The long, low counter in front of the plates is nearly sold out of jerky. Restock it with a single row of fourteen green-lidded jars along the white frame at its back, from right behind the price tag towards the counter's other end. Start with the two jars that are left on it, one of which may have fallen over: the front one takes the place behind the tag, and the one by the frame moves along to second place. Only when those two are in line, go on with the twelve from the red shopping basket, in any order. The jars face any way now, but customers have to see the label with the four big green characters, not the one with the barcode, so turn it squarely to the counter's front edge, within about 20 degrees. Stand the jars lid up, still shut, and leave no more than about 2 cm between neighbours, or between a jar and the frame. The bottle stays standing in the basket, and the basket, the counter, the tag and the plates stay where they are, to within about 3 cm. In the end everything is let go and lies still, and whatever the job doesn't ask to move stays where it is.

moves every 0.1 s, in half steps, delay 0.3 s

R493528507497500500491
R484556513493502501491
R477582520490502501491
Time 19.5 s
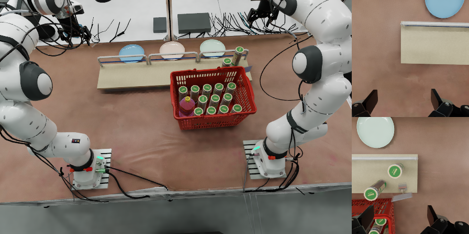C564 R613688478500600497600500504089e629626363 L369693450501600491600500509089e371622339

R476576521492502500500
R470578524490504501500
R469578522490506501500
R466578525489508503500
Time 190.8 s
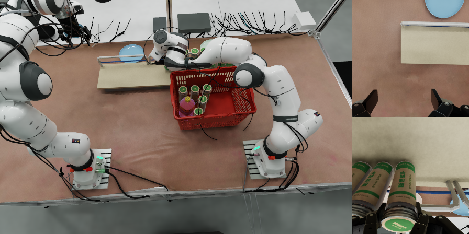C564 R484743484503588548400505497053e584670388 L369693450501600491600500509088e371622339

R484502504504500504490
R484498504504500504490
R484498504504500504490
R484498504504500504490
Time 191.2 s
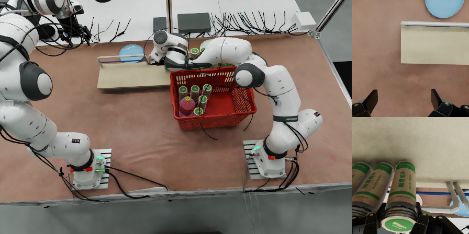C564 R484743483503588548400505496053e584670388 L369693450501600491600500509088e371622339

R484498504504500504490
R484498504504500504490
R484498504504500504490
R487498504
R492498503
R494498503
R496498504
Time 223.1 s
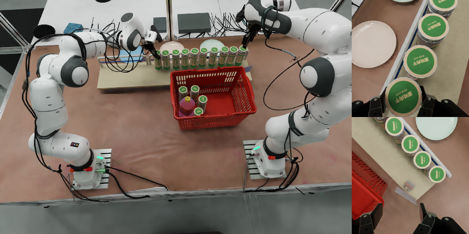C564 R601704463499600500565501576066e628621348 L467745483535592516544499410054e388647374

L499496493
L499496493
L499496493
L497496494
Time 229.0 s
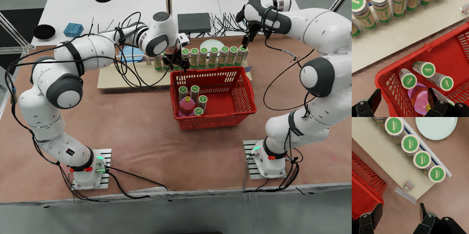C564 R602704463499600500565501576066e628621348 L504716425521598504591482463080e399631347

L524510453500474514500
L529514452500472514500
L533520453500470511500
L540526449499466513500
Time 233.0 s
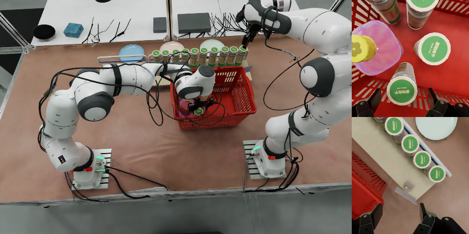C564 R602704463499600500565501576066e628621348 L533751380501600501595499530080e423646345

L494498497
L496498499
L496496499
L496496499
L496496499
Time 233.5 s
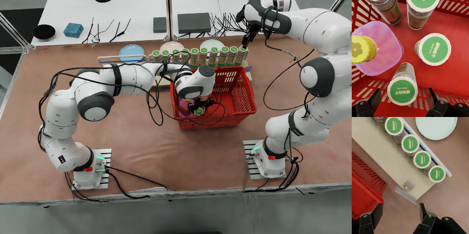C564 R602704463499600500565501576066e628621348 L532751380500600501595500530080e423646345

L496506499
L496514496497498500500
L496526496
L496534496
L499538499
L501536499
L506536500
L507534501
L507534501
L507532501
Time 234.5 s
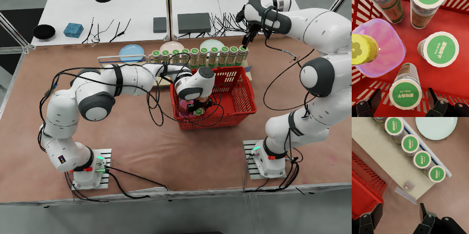C564 R602704463499600500565501576066e628621348 L531754379499600500595501530080e424647345

L506526500
L506522500
L506518500501498496460
L504516501501498496460
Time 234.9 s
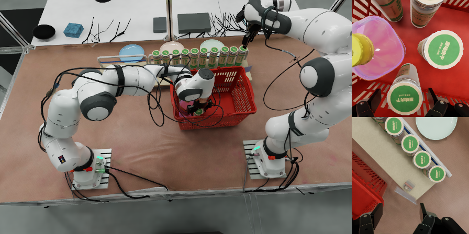C564 R602704463499600500565501576066e628621348 L531757379499600499595501531080e425648346

L504516501501498496460
L504514501503498497460
L500514500501498499460
L500514500501500499460
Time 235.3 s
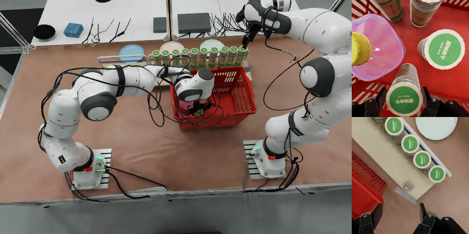C564 R602704463499600500565501576066e628621348 L531757379499600499595501531059e425648346

L500514500501500499460
L500514500
L500514500
L500514500
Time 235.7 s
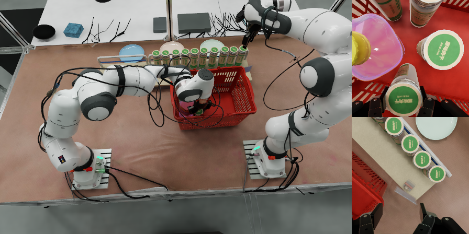C564 R602704463499600500565501576066e628621348 L532757379500600500595500532054e425648346

L500514500
L500514500
L499514499
L499514499
L499514499
L499514499
L499514499
L499514499
L499514499
L499514499
L499514499
L499514499
L499514499
L499514499
L499498499
L499482499
L499448499500502500490
L499414499500504500490
L499366499500510500490
L497330497500516500490
L497358494497514500490
L496354493497520500490
L496356490494524500490
L493346493493528501490
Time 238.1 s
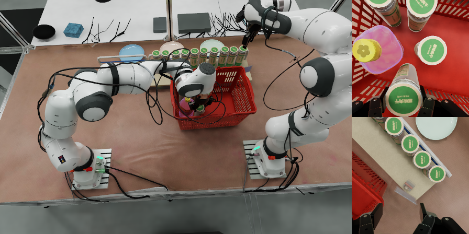C564 R602704463499600500565501576066e628621348 L532747380500600501595500530054e423645344

L492334497492530500490
L477334508490530499490
L465340521490530499490
L440356539490530499490
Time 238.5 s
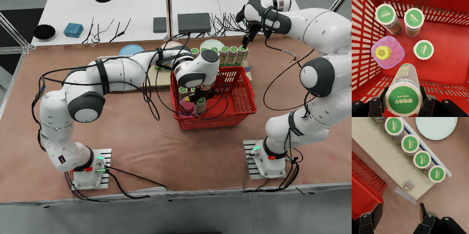C564 R602704463499600500565501576066e628621348 L531727381499600504597500522054e419640341

L422370552489532497490
L419398552489530497490
L421420548489528497490
L426438539489524497490
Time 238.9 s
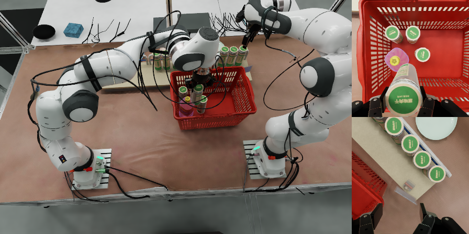C564 R602704463499600500565501576066e628621348 L525703387498600505600501509054e416637341

L445456518489520497490
L445466518490520499490
L439470521490522499490
L428470529490524499490
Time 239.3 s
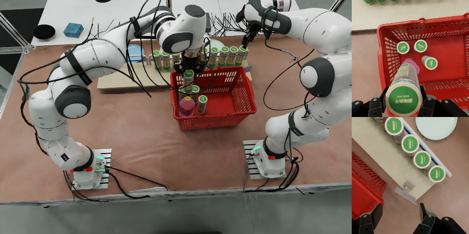C564 R602704463499600500565501576066e628621348 L515693398499600504600501500054e410634342

L439472521492520497490
L433476524492520497490
L432478525492520497490
L426482531492522497490
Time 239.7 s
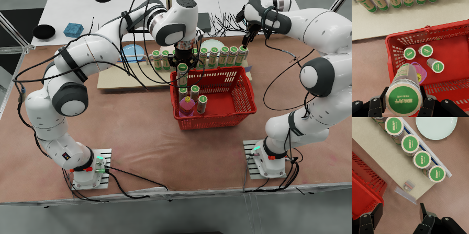C564 R602704463499600500565501576066e628621348 L506690406498600503600502492054e407633343

L438484522492518497490
L438486525492520494490
L438490528492520494490
L433494535492522494490
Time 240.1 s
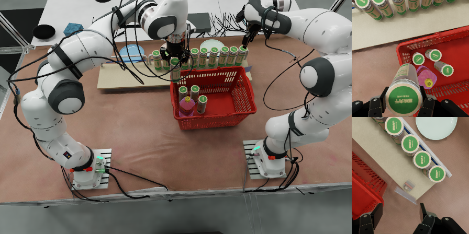C564 R602704463499600500565501576066e628621348 L496689414498600503599503485054e403631344

L448492527494520494490
L449496531493520493490
L449500531494520491490
L443502539494522491490
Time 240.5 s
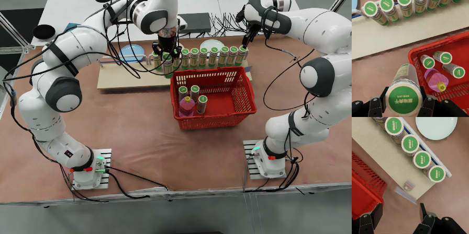C564 R602704463499600500565501576066e628621348 L487689422497600502598504479054e400630345

L455500528494518491490
L453502529494520491490
L455506531496520493490
L450510538496522493490
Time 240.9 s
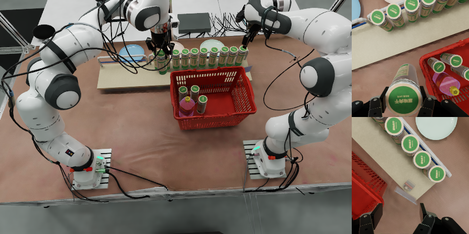C564 R602704463499600500565501576066e628621348 L478692431497600502596504472054e397630346

L459506530496520493490
L459512535496520493490
L459518541496520493490
L457524548496522493490
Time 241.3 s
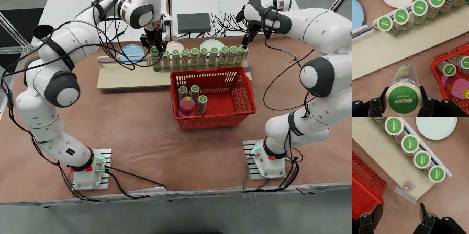C564 R602704463499600500565501576066e628621348 L470695438497600502594504466054e395630348

L467520541494520494490
L470528544494520494490
L473534549496520493490
L470540558496522493490
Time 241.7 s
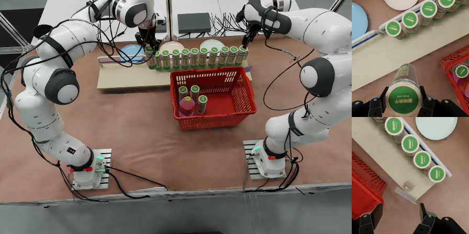C564 R602704463499600500565501576066e628621348 L462699445497600502591504460054e393630350

L479530547496518493490
L480534548496518493490
L483536551497520494490
L481542558497522494490
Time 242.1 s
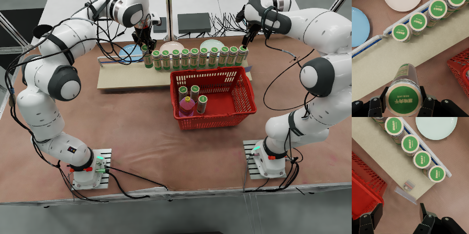C564 R602704463499600500565501576066e628621348 L455705453497600501589503454054e392632353

L486534551497520494490
L487540555499520496490
L491544559499520496490
L491552565499522496490
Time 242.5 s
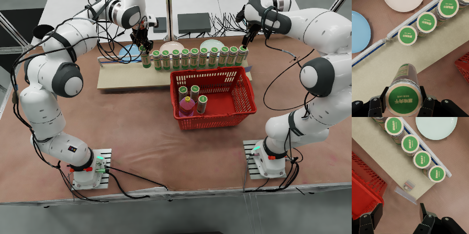C564 R602704463499600500565501576066e628621348 L450712460498600500585502448054e392635358

L496540555499520496490
L500548557499518496490
L504552558500518497490
L507556558500518497490
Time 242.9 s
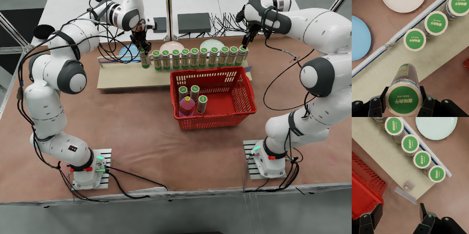C564 R602704463499600500565501576066e628621348 L447720465498600500582501443054e392638362

L507548552500516497490
L510544547500512497490
L513534541500510497490
L513526535500510497490
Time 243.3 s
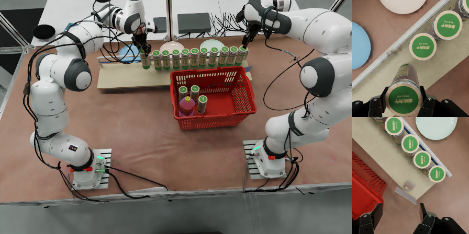C564 R602704463499600500565501576066e628621348 L446731473498600499579501438054e393644368

L514520531501510496490
L513512527501510496490
L513508524500508497490
L511504523500508497490
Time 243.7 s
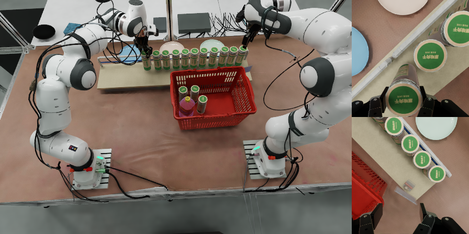C564 R602704463499600500565501576066e628621348 L447739477498600499577501437054e395649373

L513504521500508497490
L513502518500508497490
L513502518500508497490
L513502518500508497490
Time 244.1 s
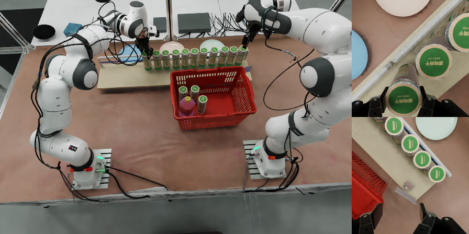C564 R602704463499600500565501576066e628621348 L447742478499600499577501436054e395651375

L513498516500508497490
L513494516500508497490
L513492513501508499490
L511490511501508499490
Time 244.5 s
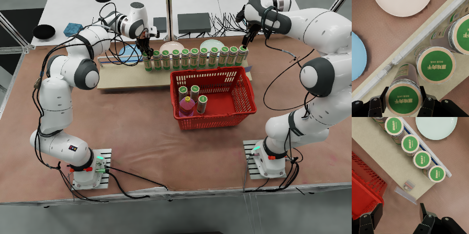C564 R602704463499600500565501576066e628621348 L447744479499600499577500436054e396653376

L511490511501508499490
L511490511500506497490
L510492510
L506494506
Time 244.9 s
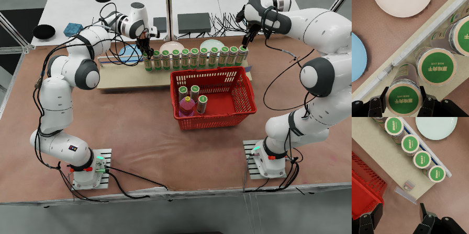C564 R602704463499600500565501576066e628621348 L448744480499600499577501436054e396654376

hold
L501500496
L500500494
L501498493
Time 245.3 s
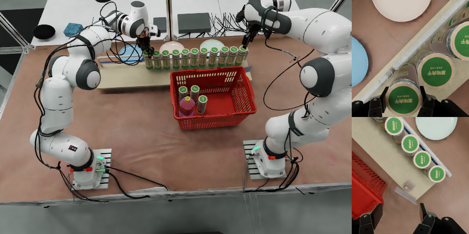C564 R602704463499600500565501576066e628621348 L449743482499600501575501434054e396654377

L501498496
L501498496
L501498496
hold
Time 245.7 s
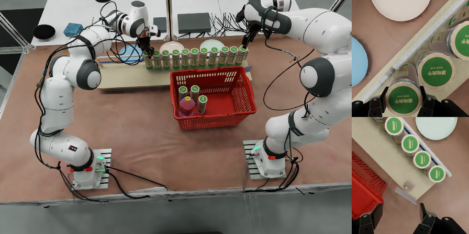C564 R602704463499600500566501576066e628621348 L449743482499600500575501434054e396655377

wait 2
L500500497499500499514
L500500497500500500509
L500498497500500500509
L499498499500500500506
hold
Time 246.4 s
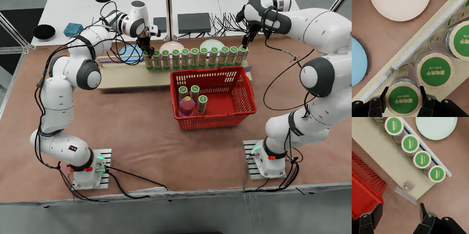C564 R602704463499600500566501576066e628621348 L449743481499600499575500434055e396655377

hold
hold
hold
hold
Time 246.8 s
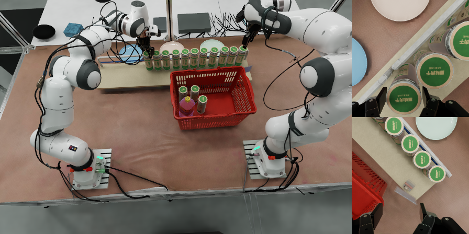C564 R602704463499600500566501576066e628621348 L449743481500600500575500434063e396655377

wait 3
L499478499
L499452499
L506422492500494500500
L514400486501488501500
L531402472504472504509
L544410462506458506509
L555430451507448507509
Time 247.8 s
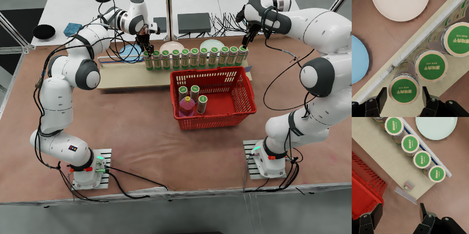C564 R602704463499600500566501576066e628621348 L449739481499600499575500434063e396654376

L560446447507444507500
L557460444508442509500
L555468442510440507500
L551476438511440509500
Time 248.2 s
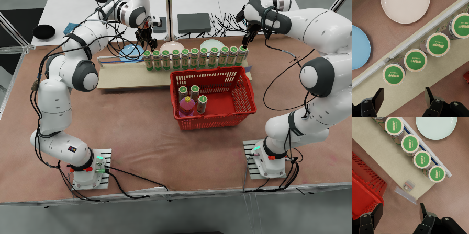C564 R602704463499600500566501576066e628621348 L455722474498600500586502449072e398649371

L550478434511440509500
L548482432511440509500
L547486434511440509500
L548490435513440510500
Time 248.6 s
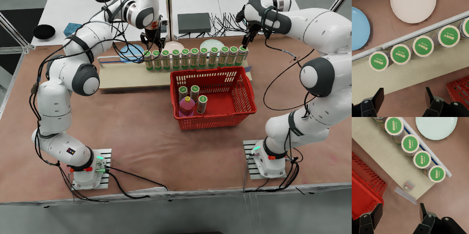C564 R602704463499600500566501576066e628621348 L465717466496600503596504471072e401646366

L548496435514442509500
L548500438514442509500
L547502439516442510500
L546506441518442510500
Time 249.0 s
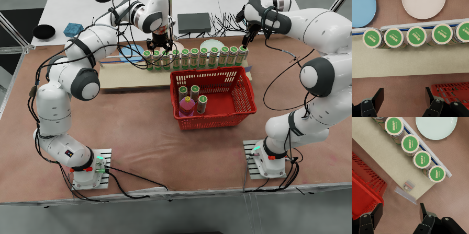C564 R602704463499600500566501576066e628621348 L476713454493600504600507503072e405642360

L547508442518442510500
L547514442521442510500
L547516445521444510500
L546522446523444509500
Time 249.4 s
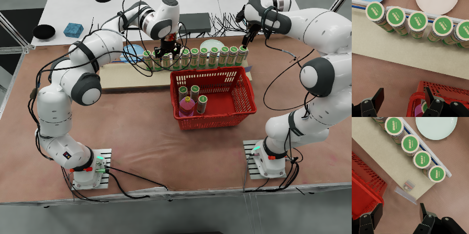C564 R602704463499600500566501576066e628621348 L487714442490599505595508531072e409641356

L545528449523444509500
L547536454524444507500
L548546458525444506500
L548560466524452504500
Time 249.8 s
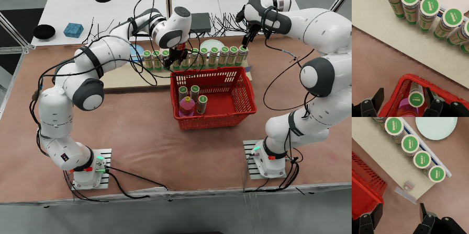C564 R602704463499600500566501576066e628621348 L495715433486599507584508554072e413641352

L548576472521460504500
L541576485518468504500
L531588497517480503500
L523590509514488503500
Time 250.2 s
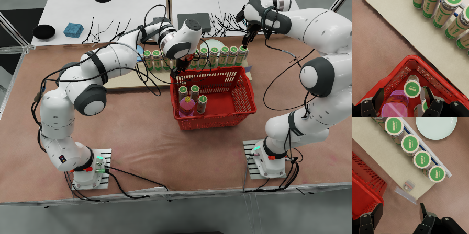C564 R602704463499600500566501576066e628621348 L503721421482598509565505576072e417642348

L515586513513494501500
L510578516511496503500
L507566518513496501500
L507556518513496501500
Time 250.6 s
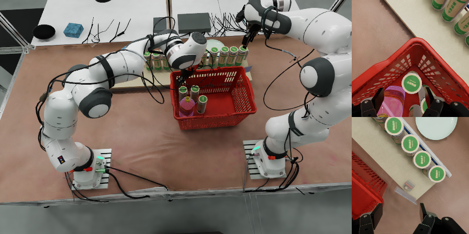C564 R602704463499600500566501576066e628621348 L507732416480597510557503582072e420644347

L507546518513496501500
L506540517511498503500
L506534517511498503500
L507534518511498503500
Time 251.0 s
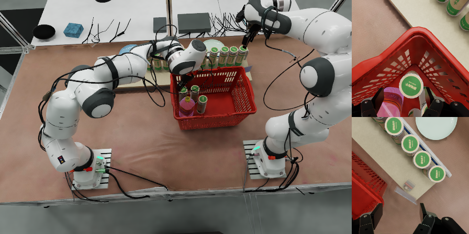C564 R602704463499600500566501576066e628621348 L508741416480597510556503583072e422646348

L507532518513498501500
L508534520513498501500
L507532518513498501500
L507526518511498503500
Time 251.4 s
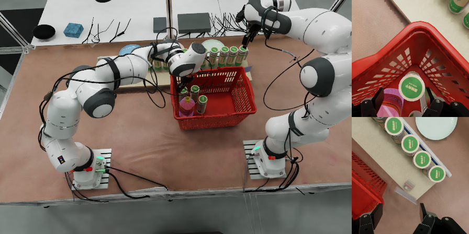C564 R602704463499600500566501576066e628621348 L508745416480597509556504583072e422647349

L507520518511498503500
L507514518513498501500
L507512518513498501500
L507512518513498501500
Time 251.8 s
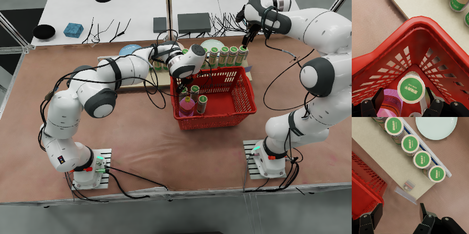C564 R602704463499600500566501576066e628621348 L508747416480597510556504583072e423648349

L507512513510498501500
L506510509506500503500
L503506506
L501500504
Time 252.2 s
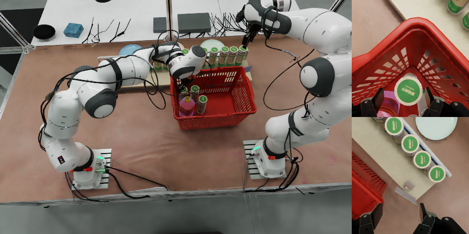C564 R602704463499600500566501576066e628621348 L508748418479597513556501583072e423648349

L503496506
L504494504
L503496503
hold
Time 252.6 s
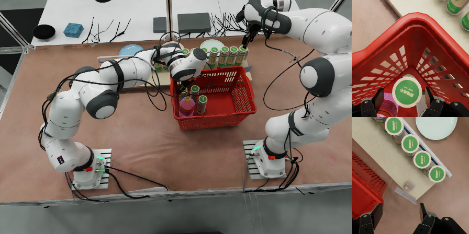C564 R602704463499600500566501576066e628621348 L508750418478596515556500583072e424649348

hold
hold
hold
hold
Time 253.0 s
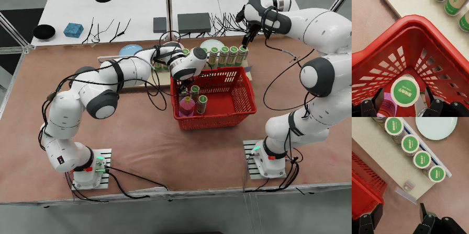C564 R602704463499600500566501576066e628621348 L509749419479597515556499583072e424649348

hold
hold
hold
hold
hold
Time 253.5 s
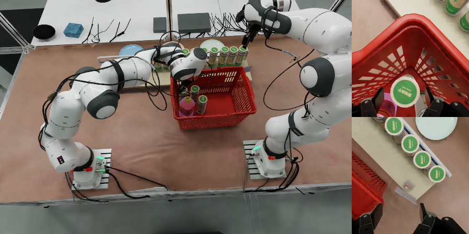C564 R602704463499600500566501576066e628621348 L509749419478596515556500583072e424649349

hold
L501510499
L503520500
L506532500
L507540501
L508540503
L510532504
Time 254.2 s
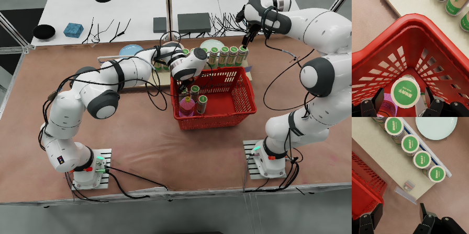C564 R602704463499600500566501576066e628621348 L508750419478596515555500583072e425650349

L510526504
L508520506
L507520504
L507520504
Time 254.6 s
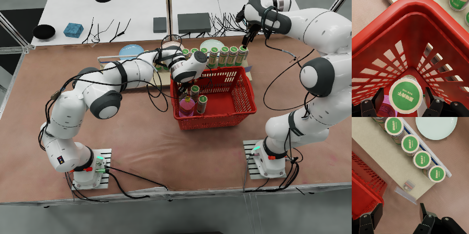C564 R602704463499600500566501576066e628621348 L508755418477596514556502583072e426652350

L507516504
L504514504
L503510503
L503508503503498494460
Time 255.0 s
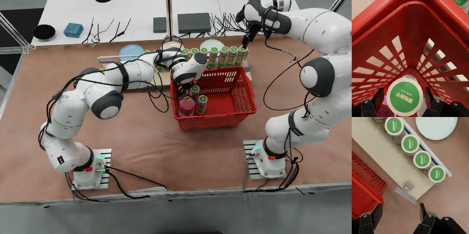C564 R602704463499600500566501576066e628621348 L508758418477596514556502583072e426653350

L503506503503498494460
L503506503501498496460
L499506501503498497460
L499506501503498497460
